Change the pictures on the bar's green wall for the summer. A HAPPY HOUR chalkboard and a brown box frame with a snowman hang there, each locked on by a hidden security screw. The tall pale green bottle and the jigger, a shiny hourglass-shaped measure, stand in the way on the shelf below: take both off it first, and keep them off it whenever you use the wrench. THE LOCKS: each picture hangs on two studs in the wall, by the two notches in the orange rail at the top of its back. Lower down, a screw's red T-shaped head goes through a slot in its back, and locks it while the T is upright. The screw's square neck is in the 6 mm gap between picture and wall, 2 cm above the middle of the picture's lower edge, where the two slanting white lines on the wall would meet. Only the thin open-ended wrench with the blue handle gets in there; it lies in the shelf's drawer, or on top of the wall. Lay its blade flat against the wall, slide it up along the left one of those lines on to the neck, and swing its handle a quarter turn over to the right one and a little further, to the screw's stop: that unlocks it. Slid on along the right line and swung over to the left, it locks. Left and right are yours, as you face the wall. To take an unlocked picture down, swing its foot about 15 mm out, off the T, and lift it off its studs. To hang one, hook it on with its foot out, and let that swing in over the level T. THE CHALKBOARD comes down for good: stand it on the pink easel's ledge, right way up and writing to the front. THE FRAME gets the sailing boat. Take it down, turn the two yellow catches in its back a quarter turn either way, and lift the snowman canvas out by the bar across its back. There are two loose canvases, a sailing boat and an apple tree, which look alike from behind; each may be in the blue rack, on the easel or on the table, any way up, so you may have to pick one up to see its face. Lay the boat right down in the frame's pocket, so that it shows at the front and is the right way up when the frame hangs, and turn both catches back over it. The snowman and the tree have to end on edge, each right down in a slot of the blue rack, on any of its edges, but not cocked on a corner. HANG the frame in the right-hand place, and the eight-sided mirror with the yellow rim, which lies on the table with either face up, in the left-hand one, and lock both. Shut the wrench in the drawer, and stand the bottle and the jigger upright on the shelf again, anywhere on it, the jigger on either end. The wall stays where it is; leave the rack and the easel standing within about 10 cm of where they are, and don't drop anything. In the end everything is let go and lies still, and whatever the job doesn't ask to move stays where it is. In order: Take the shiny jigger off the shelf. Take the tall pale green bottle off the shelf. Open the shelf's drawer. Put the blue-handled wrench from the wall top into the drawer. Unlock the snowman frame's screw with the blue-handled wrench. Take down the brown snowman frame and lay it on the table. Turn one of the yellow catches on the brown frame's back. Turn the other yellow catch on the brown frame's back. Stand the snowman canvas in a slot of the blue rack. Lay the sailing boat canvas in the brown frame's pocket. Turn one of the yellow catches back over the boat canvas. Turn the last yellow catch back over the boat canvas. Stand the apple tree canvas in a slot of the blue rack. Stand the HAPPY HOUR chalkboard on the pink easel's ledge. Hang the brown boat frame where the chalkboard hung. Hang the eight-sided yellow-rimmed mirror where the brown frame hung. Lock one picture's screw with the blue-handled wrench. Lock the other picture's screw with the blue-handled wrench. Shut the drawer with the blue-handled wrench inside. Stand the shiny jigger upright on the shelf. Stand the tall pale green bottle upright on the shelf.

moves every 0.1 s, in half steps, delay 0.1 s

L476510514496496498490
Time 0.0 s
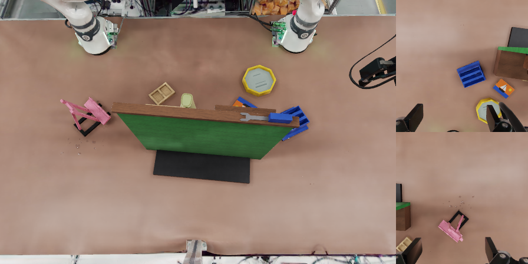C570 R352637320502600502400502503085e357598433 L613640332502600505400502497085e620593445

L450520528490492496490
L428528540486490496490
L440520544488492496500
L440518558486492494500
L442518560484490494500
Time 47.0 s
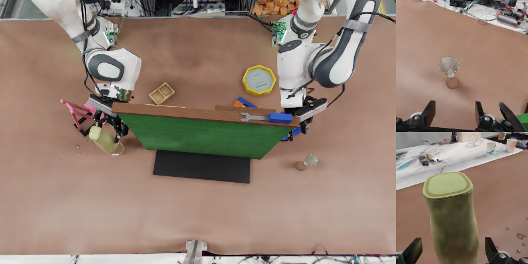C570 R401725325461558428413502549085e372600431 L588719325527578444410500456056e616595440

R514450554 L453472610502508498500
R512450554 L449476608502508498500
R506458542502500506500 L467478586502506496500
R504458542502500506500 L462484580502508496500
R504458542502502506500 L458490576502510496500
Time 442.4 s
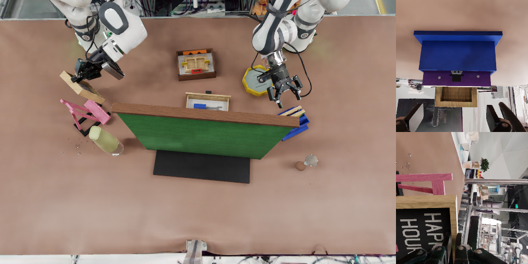C570 R368705379419525447482403482008e403617509 L595732362538542418590501543085e601595450

R502496500
hold
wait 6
R498504484
R496512468
R496518452
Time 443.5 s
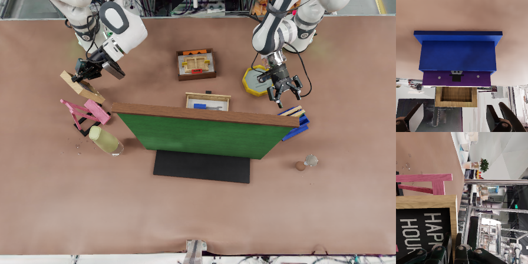C570 R368705379419524446483403482008e404617508 L595732362538542418590501543085e601595450

R496524438
R498526432
R500524430e566520428
R502522436e556520436
R502518442
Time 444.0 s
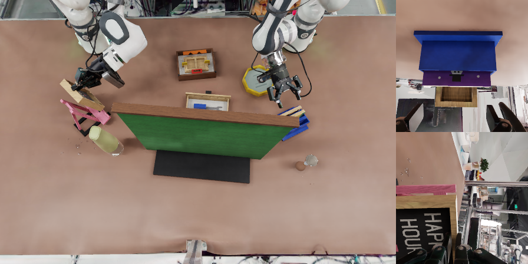C570 R367709371419524447483403482008e412619500 L595732362538542418590501543085e601595450

R502516454
R504512462
R504510466
R504510468
R504514472
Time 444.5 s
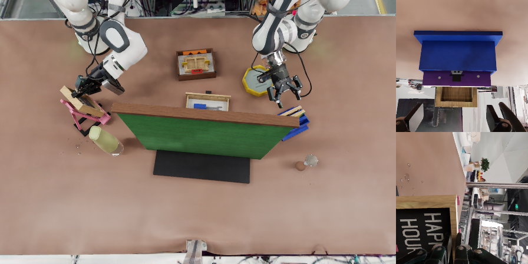C570 R367712365418524448483403481008e417621493 L595732362538542418590501543085e601595450

R502516476
R502518480
R502518482
R504516484
R504514484
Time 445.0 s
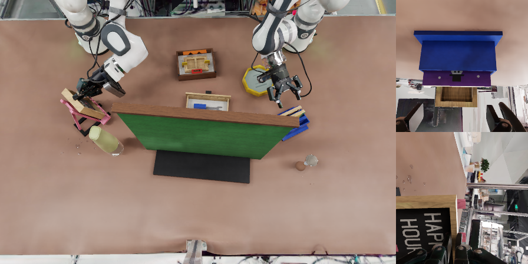C570 R367714364418524447484403481008e419623491 L595732362538542418590501543085e601595450

R504512484
R504510484
R502508484
R502504484
R502504484
